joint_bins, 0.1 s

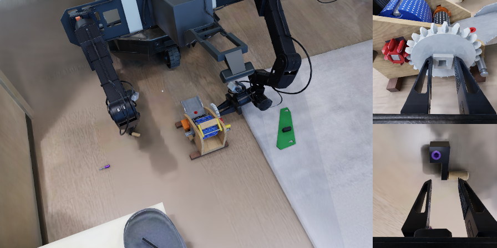R joints 5 109 -13 -75 0 -139, 122 -300 72, -9 7 -99, 64 77 0, 34. L joints -15 129 -58 -70 -65 89, 222 65 82, 5 -98 -17, -95 1 -31, 24. Camera 806 -337 1129, -47 20 -86, 39 92 0

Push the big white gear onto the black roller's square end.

128 128 128 128 128 128 93 127 128 127 129 129 128 31
